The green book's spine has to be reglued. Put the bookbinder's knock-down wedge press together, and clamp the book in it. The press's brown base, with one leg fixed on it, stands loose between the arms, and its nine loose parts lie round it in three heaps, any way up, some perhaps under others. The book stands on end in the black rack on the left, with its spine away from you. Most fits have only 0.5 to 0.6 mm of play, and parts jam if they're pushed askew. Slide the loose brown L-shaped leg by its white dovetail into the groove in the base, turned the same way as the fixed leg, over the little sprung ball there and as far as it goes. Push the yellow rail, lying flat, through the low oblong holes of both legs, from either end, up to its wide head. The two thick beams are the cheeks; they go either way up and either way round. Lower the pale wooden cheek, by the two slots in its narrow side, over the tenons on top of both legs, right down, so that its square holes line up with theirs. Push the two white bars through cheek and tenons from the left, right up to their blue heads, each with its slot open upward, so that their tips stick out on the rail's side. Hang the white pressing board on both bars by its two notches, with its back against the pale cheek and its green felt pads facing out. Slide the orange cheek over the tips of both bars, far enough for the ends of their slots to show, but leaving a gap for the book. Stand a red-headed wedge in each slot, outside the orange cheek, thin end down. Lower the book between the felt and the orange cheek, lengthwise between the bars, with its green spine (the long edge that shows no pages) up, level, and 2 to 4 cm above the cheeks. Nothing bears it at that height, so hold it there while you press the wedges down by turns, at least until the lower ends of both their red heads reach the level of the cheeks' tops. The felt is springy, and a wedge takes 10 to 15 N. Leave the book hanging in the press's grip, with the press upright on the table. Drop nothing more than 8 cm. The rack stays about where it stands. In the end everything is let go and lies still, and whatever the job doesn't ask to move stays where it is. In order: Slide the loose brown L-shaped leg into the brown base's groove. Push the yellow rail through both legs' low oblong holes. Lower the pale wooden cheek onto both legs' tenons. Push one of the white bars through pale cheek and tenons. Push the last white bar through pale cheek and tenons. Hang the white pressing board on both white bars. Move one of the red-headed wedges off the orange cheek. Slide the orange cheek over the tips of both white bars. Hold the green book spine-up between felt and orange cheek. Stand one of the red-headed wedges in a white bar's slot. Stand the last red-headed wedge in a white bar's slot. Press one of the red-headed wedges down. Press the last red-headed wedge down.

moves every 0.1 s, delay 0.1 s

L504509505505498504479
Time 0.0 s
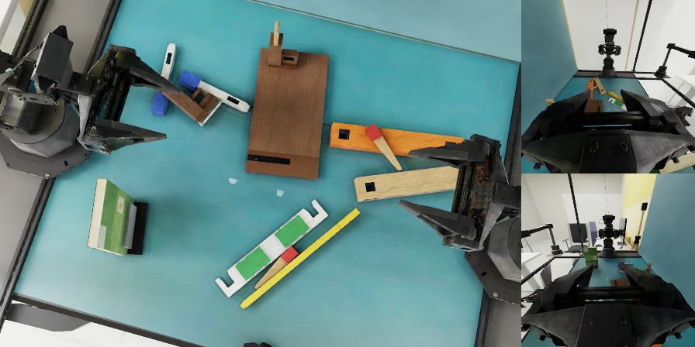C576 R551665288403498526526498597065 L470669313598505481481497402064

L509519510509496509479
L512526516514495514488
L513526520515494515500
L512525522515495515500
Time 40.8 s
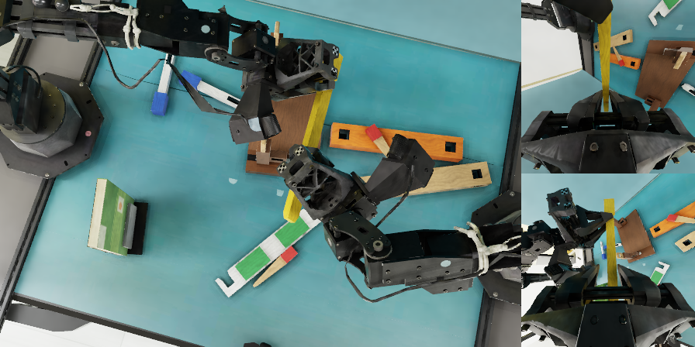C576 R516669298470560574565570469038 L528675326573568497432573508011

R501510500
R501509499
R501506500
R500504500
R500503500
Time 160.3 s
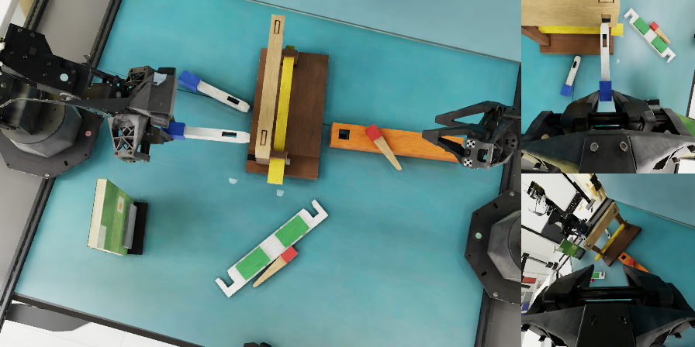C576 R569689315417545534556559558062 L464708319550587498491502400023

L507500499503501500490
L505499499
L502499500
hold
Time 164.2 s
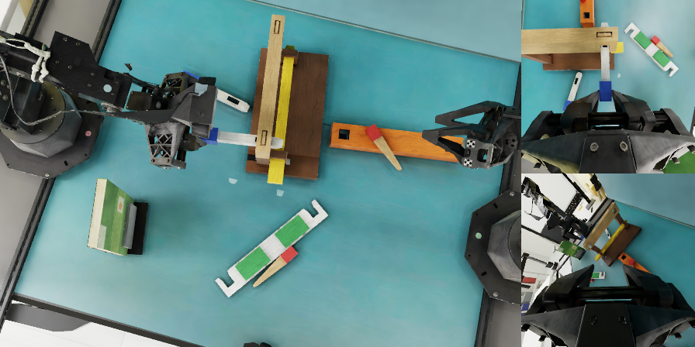C576 R569689315417545534556559558062 L478709317550587501490506401023

L508499500
L509498500
L509498500
L509499501
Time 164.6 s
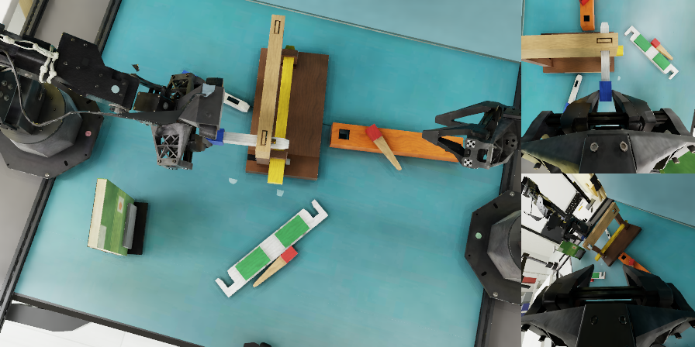C576 R569689315417545534556559558062 L481709317550587501490506401023

L510498500
L508499500
L508499500
L500500500
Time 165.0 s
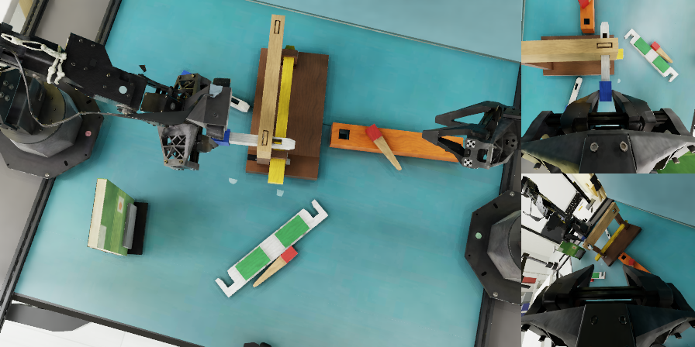C576 R569689315417545534556559558062 L483709317550587500491506401023

L500500500500500500490
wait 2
L501500500
L501499500501500501490
L503499500
L504498500501499501490
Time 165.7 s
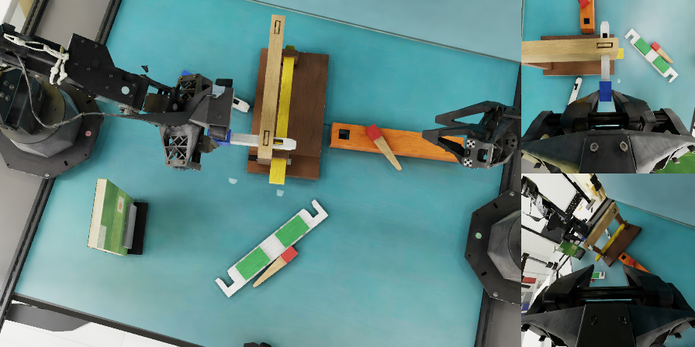C576 R569689315417545534556559558062 L484709317549587501491506401023

L506498499
L508498499
L509498499
L511499500
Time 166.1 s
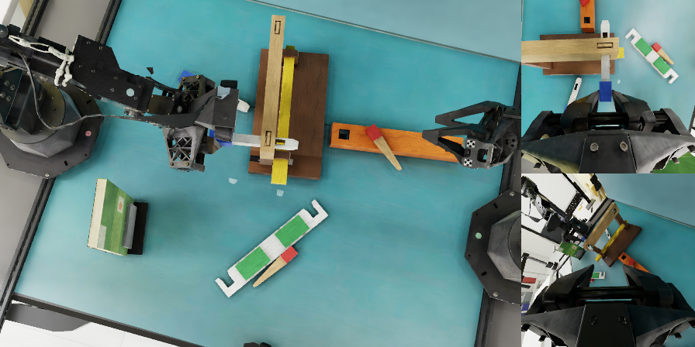C576 R569689315417545534556559558062 L485709316547588502492506400023

L500500500500500500490
L500500500
L499499500
hold
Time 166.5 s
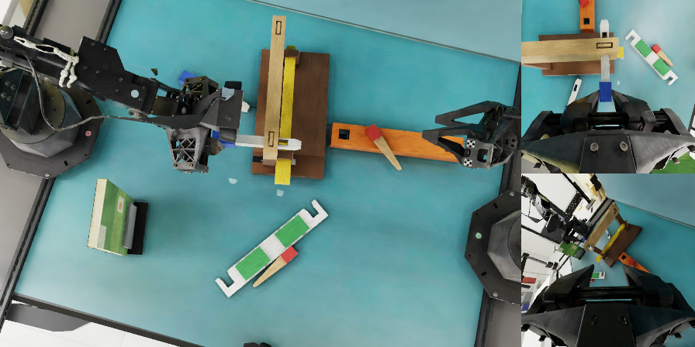C576 R569689315417545534556559558062 L486709316547588502493506400023

L498499500501499502490
L498498499502498503490
L498498499
hold
hold
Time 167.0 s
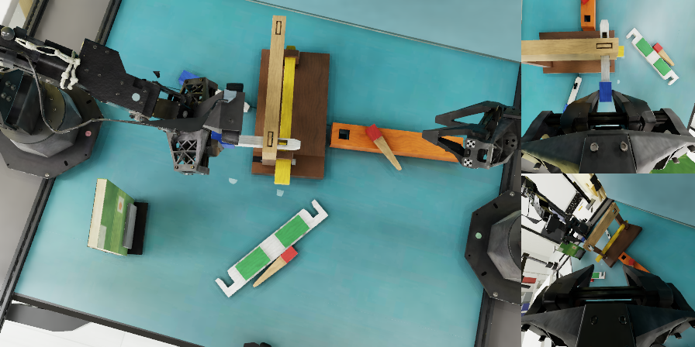C576 R569689315417545534556559558062 L486708315545589504494507400023

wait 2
L500499501
L501500501
L502499501
L504498500
L506499500
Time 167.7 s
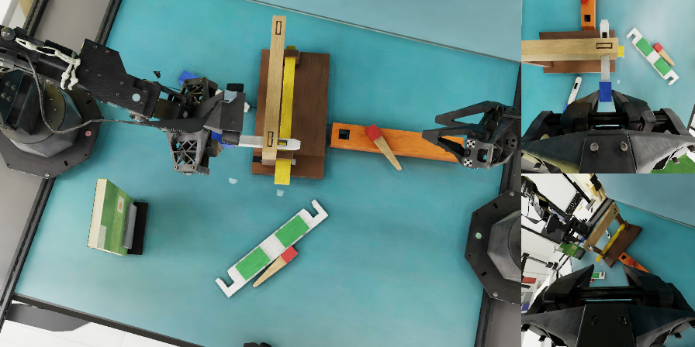C576 R569689315417545534556559558062 L486708315544590504494507400023

L508499500
L508500501
L509499501
L509498501
